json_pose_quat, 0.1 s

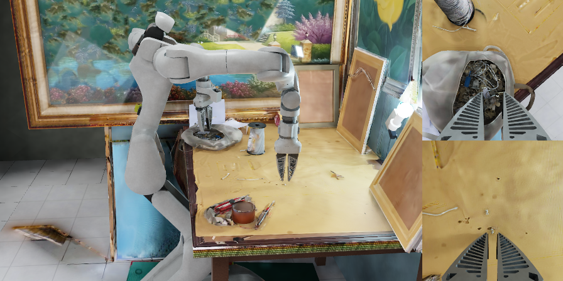R 326 -36 39, 0 0 -100, 98 -17 0, 18. L 51 443 102, 4 3 -100, -72 -69 -5, 38. Base. Camera -171 -1703 823, 11 93 -34, 99 -12 0
{"right": {"position": [0.326, -0.036, 0.039], "rotation": [0.001, -0.766, -0.643, -0.001], "gripper": 0.018}, "left": {"position": [0.051, 0.443, 0.102], "rotation": [0.022, -0.920, 0.392, -0.010], "gripper": 0.038}, "base": [0.000, 0.000, 0.000]}

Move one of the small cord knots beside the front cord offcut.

{"right": {"position": [0.326, -0.035, 0.037], "rotation": [0.001, -0.763, -0.646, -0.001]}, "left": {"gripper": 0.039}}
